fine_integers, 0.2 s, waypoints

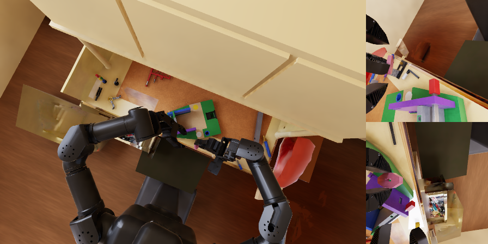R 442 -36 139, -11 59 -80, 15 81 57, 26. L 428 42 183, -16 -67 -73, 89 22 -39, 65. Camera 413 46 1126, 11 4 -99, 38 -93 0
44196,-3597,13936,-1701,-28413,-9134,2563,42838,4231,18296,15164,22297,-9997,6532

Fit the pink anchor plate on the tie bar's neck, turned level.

43812,-2469,14030,-1577,-28122,-9506,0,42846,4253,18295,15151,22302,-9976,6592
